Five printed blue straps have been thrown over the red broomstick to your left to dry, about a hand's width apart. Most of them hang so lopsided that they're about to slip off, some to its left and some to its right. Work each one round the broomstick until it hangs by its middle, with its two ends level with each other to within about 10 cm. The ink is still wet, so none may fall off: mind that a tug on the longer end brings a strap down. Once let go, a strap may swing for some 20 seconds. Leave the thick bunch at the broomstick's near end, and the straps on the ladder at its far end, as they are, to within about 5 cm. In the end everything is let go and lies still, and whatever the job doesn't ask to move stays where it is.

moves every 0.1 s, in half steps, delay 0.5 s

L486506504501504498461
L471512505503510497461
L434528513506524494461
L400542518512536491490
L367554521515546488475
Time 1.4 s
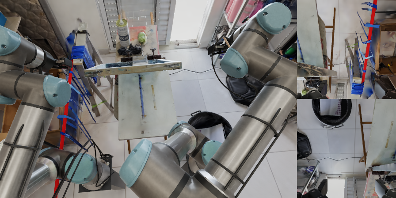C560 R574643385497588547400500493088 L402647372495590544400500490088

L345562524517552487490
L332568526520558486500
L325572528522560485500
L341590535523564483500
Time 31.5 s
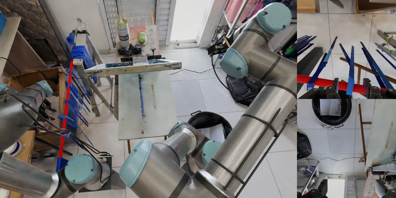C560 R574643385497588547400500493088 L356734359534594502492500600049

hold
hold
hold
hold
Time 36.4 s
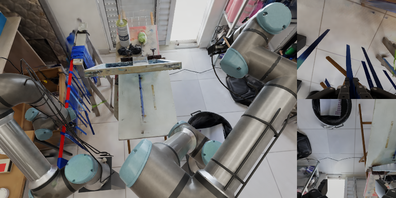C560 R574643385497588547400500493088 L363790365538591515462500593010

hold
hold
hold
hold
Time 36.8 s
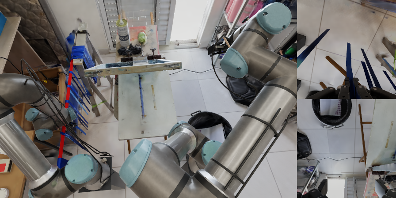C560 R574643385497588547400500493088 L363790366538591515462500593010

hold
hold
hold
hold
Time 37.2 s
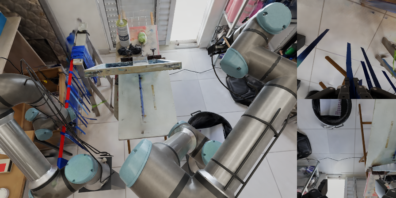C560 R574643385497588547400500493088 L363790366538591515462500592010

hold
hold
hold
hold
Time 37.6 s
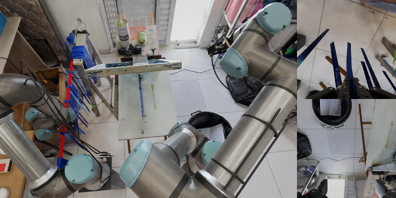C560 R574643385497588547400500493088 L363790366538591515462500592010

hold
hold
hold
hold
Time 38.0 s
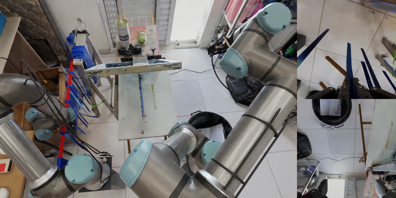C560 R574643385497588547400500493088 L363790366538591515462500592010

hold
hold
hold
hold
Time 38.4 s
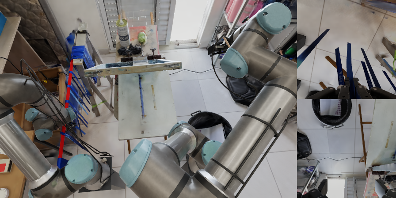C560 R574643385497588547400500493088 L363790365538591515462500592010

hold
hold
hold
hold
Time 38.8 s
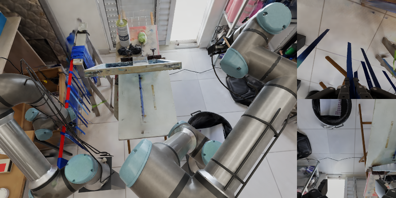C560 R574643385497588547400500493088 L363790366538591515462500593010

hold
hold
hold
hold
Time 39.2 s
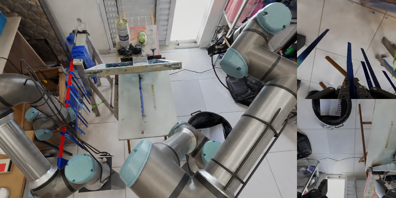C560 R574643385497588547400500493088 L363790366538591515462500593010

hold
hold
hold
hold
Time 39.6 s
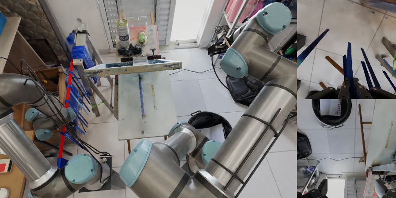C560 R574643385497588547400500493088 L363790366538591515462500593010

hold
hold
hold
hold
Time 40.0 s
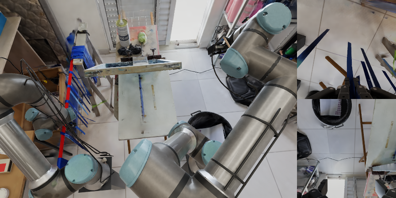C560 R574643385497588547400500493088 L363790366538591515462500593010

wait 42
L501502498499508502491
L501504496499516502491
L500506494501532504491
L501508492500544506491
L501510490499554508491
L500510489499560508491
L500510489499556508491
L499508491500550506491
L499506496501534504491
L499502497501522503491
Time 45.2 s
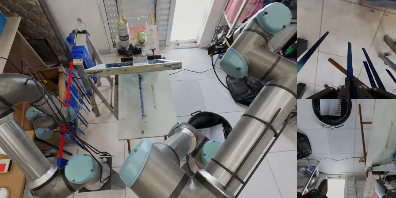C560 R574643385497588547400500493088 L363792364538592509478500598010

L500500500499512502491
L500500500500506500491
hold
hold
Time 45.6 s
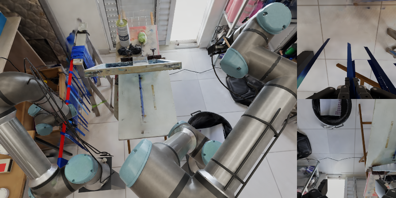C560 R574643385497588547400500493088 L363793363537593501497500600010

hold
hold
hold
hold
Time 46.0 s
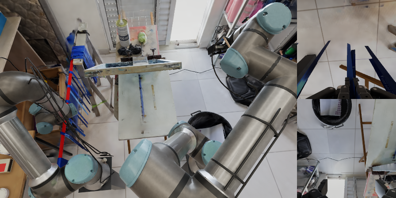C560 R574643385497588547400500493088 L363793363536593499502500600010

hold
hold
hold
hold
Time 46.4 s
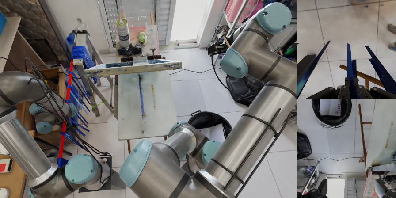C560 R574643385497588547400500493088 L363793363536593499503500600010

L500500500500500500540
L500498500500500500540
L498498499500500500540
L498498499500500500540
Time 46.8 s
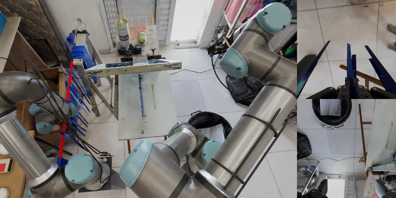C560 R574643385497588547400500493088 L363793363536593499503500600010

L498482499499498502530
L496466499499496502515
L492422499499492502500
L488384498499486504500
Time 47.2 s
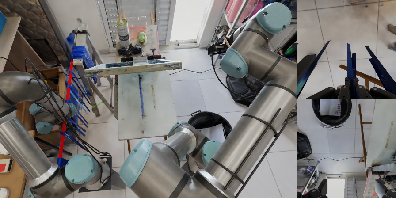C560 R574643385497588547400500493088 L363793363536593499502500600027

L486346497499486504500
L484322497499486504500
L480308495499490502500
L479300495499492502500
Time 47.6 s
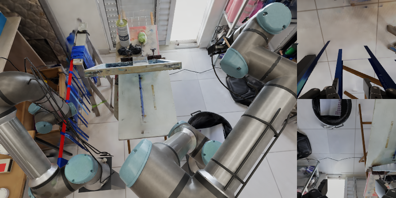C560 R574643385497588547400500493088 L363790363536593500501500600050

L475298487
L472298484
L476334436
L480370393
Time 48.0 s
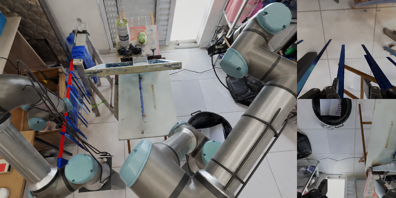C560 R574643385497588547400500493088 L361771363534594501496500600050

L489416363
L495450346
L498476366
L500490390
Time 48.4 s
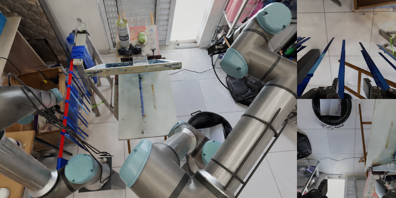C560 R574643385497588547400500493088 L357745361534594502494500600050

L502496427
L503500456
L502500475
L500502487
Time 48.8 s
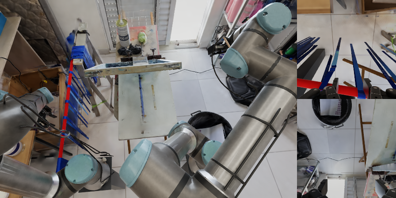C560 R574643385497588547400500493088 L356737344534594502494500600050

L500502494
L499502496
hold
hold
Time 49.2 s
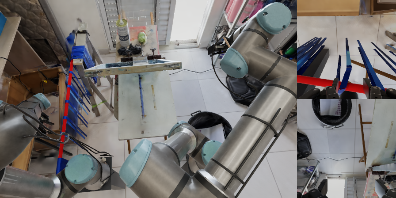C560 R574643385497588547400500493088 L356737338534594502494500600050

hold
hold
hold
hold
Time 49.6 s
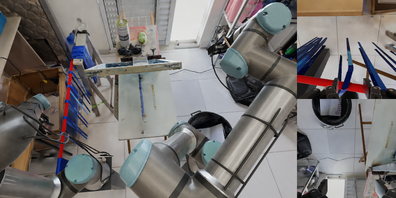C560 R574643385497588547400500493088 L356737337534594502494500600050

hold
hold
hold
hold
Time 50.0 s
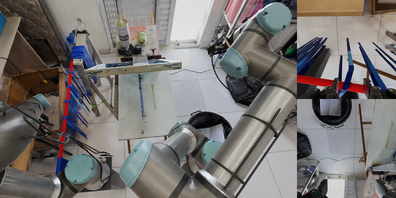C560 R574643385497588547400500493088 L356737337534594502494500600050

hold
hold
hold
hold
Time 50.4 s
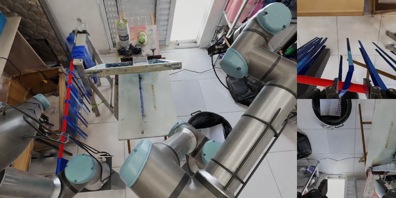C560 R574643385497588547400500493088 L356737337534594502494500600050

hold
hold
hold
hold
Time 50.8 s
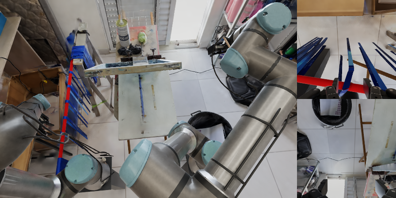C560 R574643385497588547400500493088 L356737337534594502494500600050

hold
hold
hold
hold
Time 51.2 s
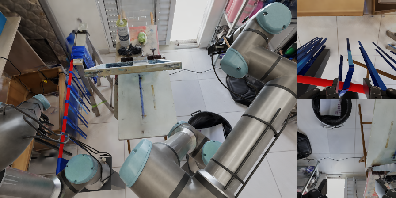C560 R574643385497588547400500493088 L356737337534594502494500600050

hold
hold
hold
hold
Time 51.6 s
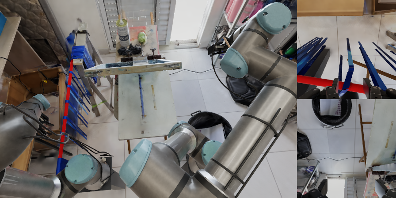C560 R574643385497588547400500493088 L356737337534594502494500600050

hold
hold
hold
hold
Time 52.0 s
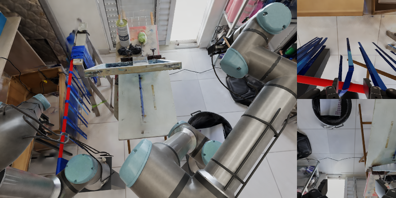C560 R574643385497588547400500493088 L356737337534594502494500600050

L504518501
L508536501
L514574503
L521606501
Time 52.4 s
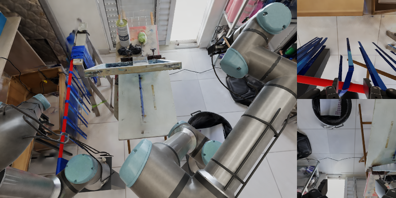C560 R574643385497588547400500493088 L356737337534594502494500600050

L525630502
L528644504501498498500
L531650502
L533654503
L534646501
L534636501
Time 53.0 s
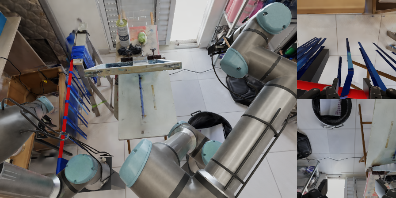C560 R574643385497588547400500493088 L358746338534594502494500600050

L528610499
L524584498
L516554497498500499460
L511532498498500499460
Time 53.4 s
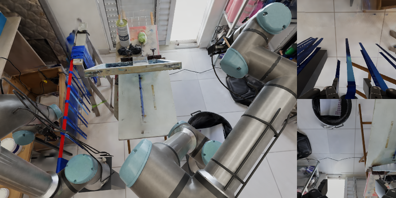C560 R574643385497588547400500493088 L361764339534594503493500600050

L508518496498500499460
L505510498
L503506497500500500464
L501504496500500500479
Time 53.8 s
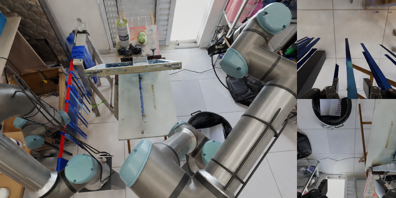C560 R574643385497588547400500493088 L364776339534594503493500600050

L501502496500500500490
L501502498500500500490
L501500498500500500490
hold
